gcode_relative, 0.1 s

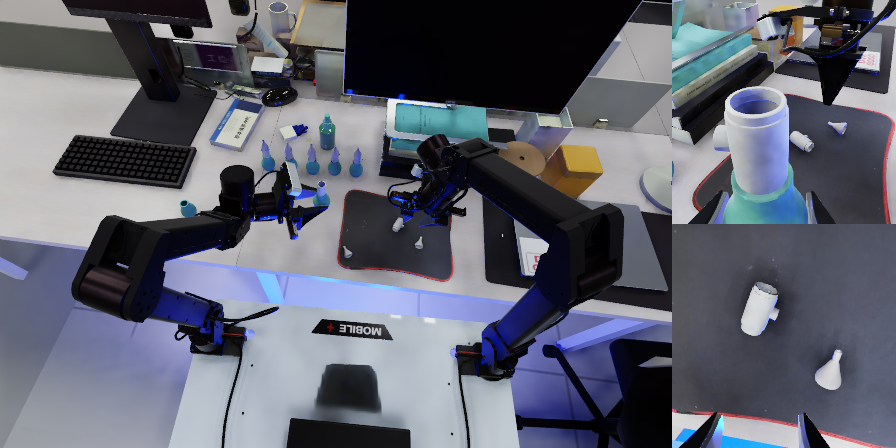R 277 -128 94, 1 23 -97, -7 -97 -23, 37. L 280 88 150, 31 -93 -16, -95 -32 0, 38. Camera -156 32 819, 49 2 -87, 7 -100 1

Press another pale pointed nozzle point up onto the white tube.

T1 G91 G1 X-0.5 Y-3.0 Z-1.6 A-0.7 B0.8 C-0.9 S38.3
T2 G91 G1 X0.0 Y0.0 Z0.0 A0.0 B0.0 C0.0 S0.0
